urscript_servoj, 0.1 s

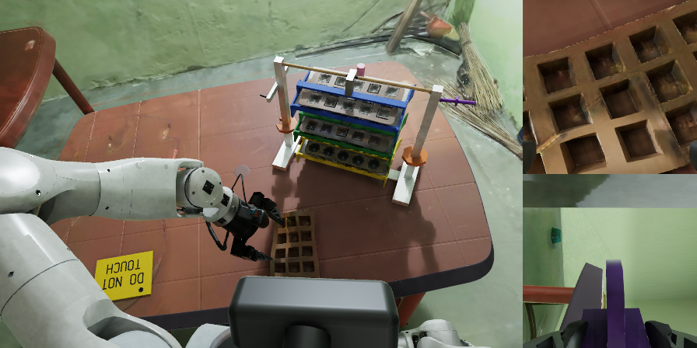R joints 82 41 -143 -92 -104 -34 -56, 104 3 9, -14 99 1, -1 -1 100, 32. L joints -27 -44 62 -110 -48 -3 -29, 335 106 65, -5 -53 -85, -96 27 -11, 82. Camera -4 -11 851, 54 17 -82, 9 -99 -14
servoj([1.4325, 0.7185, -2.5006, -1.6091, -1.8148, -0.5853, -0.9722]) # right
rq_move(156) # right
servoj([-0.4668, -0.7683, 1.0781, -1.9146, -0.8462, -0.0475, -0.5092]) # left
rq_move(1) # left

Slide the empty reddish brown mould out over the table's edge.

rq_move(255) # right
servoj([-0.4545, -0.9302, 0.9935, -1.7925, -0.6454, -0.1752, -0.6273]) # left
rq_move(0) # left
